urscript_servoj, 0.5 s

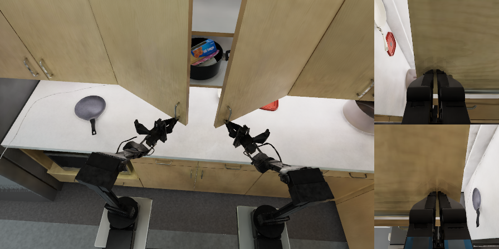R joints 10 -2 56 -30 -60 105, 396 -130 362, 83 56 1, 2 -1 -100, 2. L joints -14 0 53 27 -57 -104, 402 109 355, 81 -58 -1, 1 0 100, 3. Camera -176 42 1183, 56 1 -83, 5 -100 2
servoj([0.1755, -0.0408, 0.9707, -0.5270, -1.0424, 1.8357]) # right
rq_move(247) # right
servoj([-0.2515, -0.0073, 0.9304, 0.4669, -1.0033, -1.8146]) # left
rq_move(244) # left

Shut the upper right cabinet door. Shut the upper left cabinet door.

servoj([0.3113, 0.2481, 0.5614, -0.3094, -0.8684, 1.7713]) # right
rq_move(112) # right
servoj([-0.3557, 0.2757, 0.5116, 0.2677, -0.8245, -1.7354]) # left
rq_move(109) # left
